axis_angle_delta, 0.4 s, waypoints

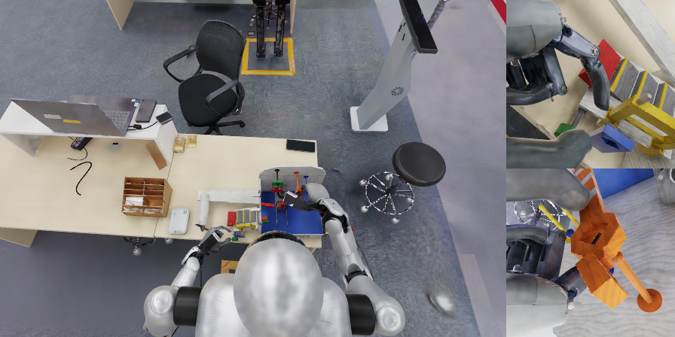R 443 -125 233, 8 33 -94, 99 6 11, 8, tips 41 133 93, 40 146 114, 15 109 55, -1 115 59, -24 114 57. L 297 177 97, 13 -94 -30, -99 -13 -3, 24, tips 41 -121 89, 43 -143 127, 17 -105 64, 1 -110 63, -23 -110 63. Camera -19 39 1316, 47 3 -88, 4 -100 -1

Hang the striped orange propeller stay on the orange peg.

right position: 0.5 0.3 0.3; rotation: -0.93 -0.29 0.22 0.5; gripper: 0.0; thumb: 0.0 0.0 0.1; index: 0.0 0.0 0.0; ring: 0.0 0.0 0.0
left position: 0.0 0.0 0.0; rotation: 0.25 -0.90 -0.36 0.1; gripper: 2.9; thumb: 0.0 0.0 0.0; index: 0.0 0.1 0.0
